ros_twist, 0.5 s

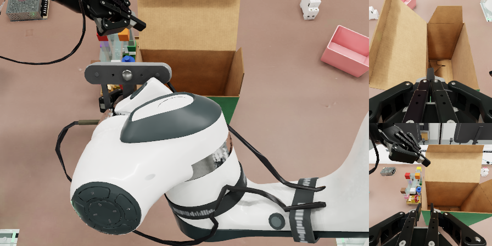R 321 74 305, 76 2 -65, 1 -100 -2, 25. L 449 81 347, -1 -74 -67, -100 2 0, 0. Camera 20 -6 834, 40 -1 -92, -1 -100 1

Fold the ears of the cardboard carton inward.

right_twist: {linear: {x: 0.037, y: -0.131, z: 0.013}, angular: {x: -0.01, y: 0.01, z: -0.03}}
right_gripper: {position: 0.000}
left_twist: {linear: {x: 0.000, y: 0.000, z: -0.001}, angular: {x: 0.00, y: 0.00, z: 0.00}}
left_gripper: {position: 0.000}
